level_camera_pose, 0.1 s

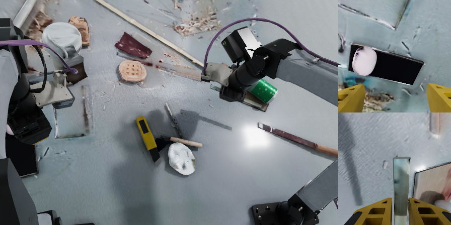R 314 600 423, 4 97 26, 28 -26 92, 12. L -182 564 247, 1 100 -1, 61 -1 -80, 59. Camera 697, 20 86 47, 97 -23 0
R578650356504597526528474592012 L454641312501600499561499420059

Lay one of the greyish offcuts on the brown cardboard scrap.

R589656366513592537528461588000 L454641312501600499561499420060
